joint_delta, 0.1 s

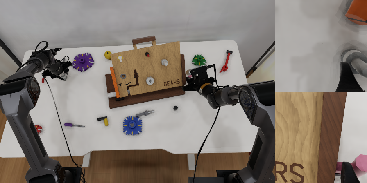R joints 9 123 -45 -13 -35 7, 440 -204 78, 72 26 -65, 32 -95 -2, 24. L joints 14 138 -98 6 38 -19, 493 439 49, 21 12 -97, 47 -88 0, 37. Camera 14 -10 873, 41 6 -91, 2 -100 -6

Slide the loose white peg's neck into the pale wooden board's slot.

R500500500500500500499 L505507494503489502496
